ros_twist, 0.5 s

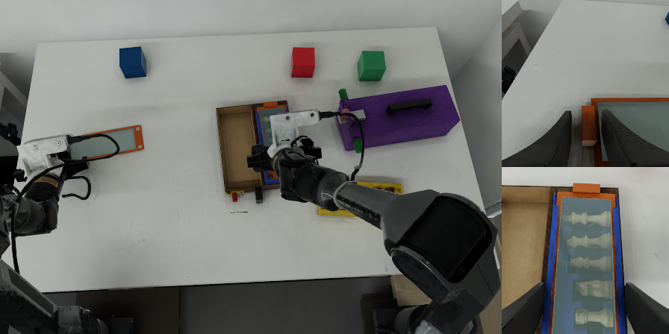R 354 -67 49, 57 5 -82, 8 -100 0, 69. L 382 406 20, 84 15 -53, 16 -99 -1, 25. Camera 0 -1 853, 37 -1 -93, -3 -100 0

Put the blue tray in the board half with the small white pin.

right_twist: {linear: {x: 0.000, y: 0.000, z: 0.000}, angular: {x: 0.00, y: 0.00, z: 0.00}}
right_gripper: {position: 0.033}
left_twist: {linear: {x: 0.000, y: 0.000, z: 0.000}, angular: {x: 0.00, y: 0.00, z: 0.00}}
left_gripper: {position: 0.023}
